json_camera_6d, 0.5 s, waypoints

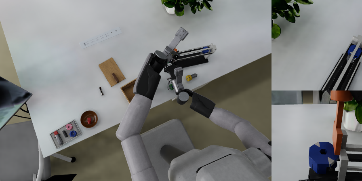R 204 -188 1097, -27 -90 34, 96 -27 6, 25. L 219 -221 972, 47 -37 80, 75 64 -15, 23. Camera 1120, 0 -22 -98
{"right": {"position": [0.204, -0.188, 1.097], "rotation": [-0.036, -0.339, -0.940, 0.961, -0.269, 0.060], "gripper": 0.025}, "left": {"position": [0.219, -0.221, 0.972], "rotation": [0.462, -0.672, -0.578, 0.751, 0.644, -0.148], "gripper": 0.023}}

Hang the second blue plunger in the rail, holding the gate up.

{"right": {"position": [0.215, -0.190, 1.097], "rotation": [-0.033, -0.341, -0.940, 0.970, -0.237, 0.052], "gripper": 0.012}, "left": {"position": [0.212, -0.223, 0.974], "rotation": [0.461, -0.678, -0.572, 0.761, 0.634, -0.138], "gripper": 0.010}}
